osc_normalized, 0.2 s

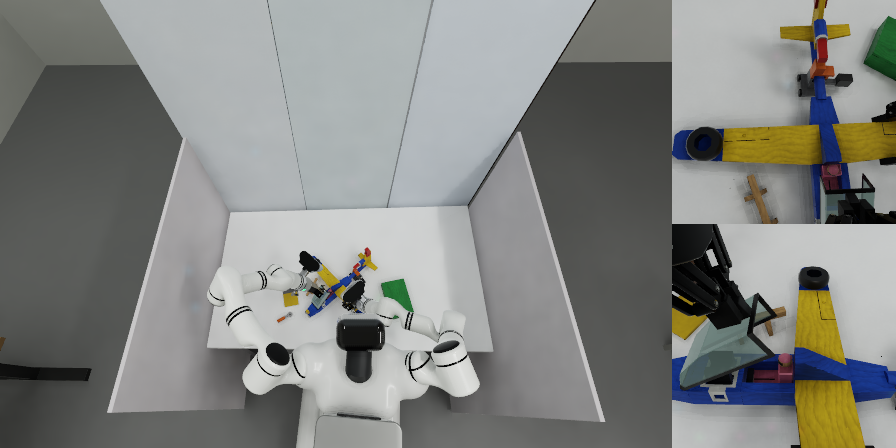R 305 10 68, 37 33 -87, 66 -75 0, 48. L 324 130 131, 9 -37 -93, -74 -65 18, 9. Camera -90 41 1522, 46 2 -89, 0 -100 -2

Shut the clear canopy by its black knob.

[0.000, 0.000, 0.000, 0.000, 0.000, 0.000, 0.88, 0.026, -0.044, -0.038, 0.072, 0.064, -0.020, 0.77]
